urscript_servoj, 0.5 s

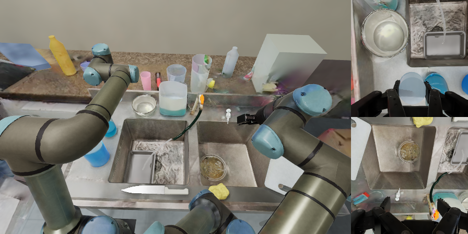R joints 45 -126 112 -94 -70 -41, 373 -307 402, 45 3 -89, -1 100 3, 88. L joints 87 -67 77 -103 -89 -91, 671 351 229, 5 1 -100, -100 3 -5, 47. Camera -57 2 951, 63 0 -77, 3 -100 3
servoj([0.7844, -2.2039, 1.9470, -1.6489, -1.2293, -0.7191]) # right
rq_move(0) # right
servoj([1.5146, -1.1744, 1.3407, -1.7993, -1.5576, -1.5831]) # left
rq_move(119) # left

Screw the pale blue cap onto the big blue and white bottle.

servoj([1.6281, -1.4906, 1.4266, -1.5368, -1.5619, -1.7791]) # left
rq_move(237) # left
